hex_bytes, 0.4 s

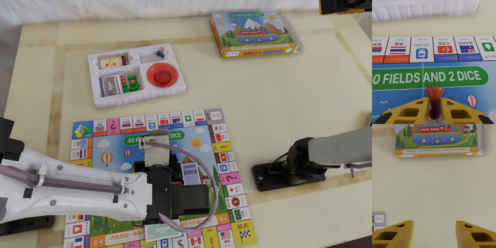R 342 257 418, -6 89 45, 99 -1 16, 37. L -21 521 185, -4 53 85, 99 -7 8, 9. Camera 558, 9 89 45, 100 -10 0

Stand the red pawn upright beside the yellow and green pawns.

8008008008008008009B17F27FC80A80A7F480FF6C
